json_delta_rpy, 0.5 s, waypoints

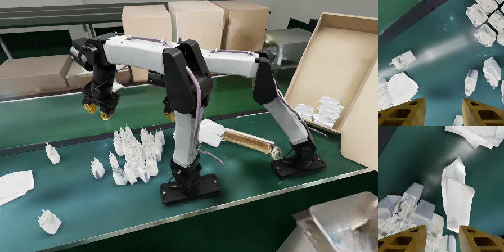R 218 208 146, 9 8 -99, -71 -70 -12, 27. L 225 467 223, 18 36 -92, -43 -81 -40, 30. Camera -361 305 613, 74 -19 -65, -24 -97 0

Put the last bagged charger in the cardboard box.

{"right": {"position": {"x": -4.9, "y": -10.0, "z": -53.4}, "rotation": {"roll": 0.7, "pitch": -0.4, "yaw": 1.4}, "grip": 0.36}, "left": {"position": {"x": 0.0, "y": -0.1, "z": 0.2}, "rotation": {"roll": 0.1, "pitch": -0.1, "yaw": 0.0}}}
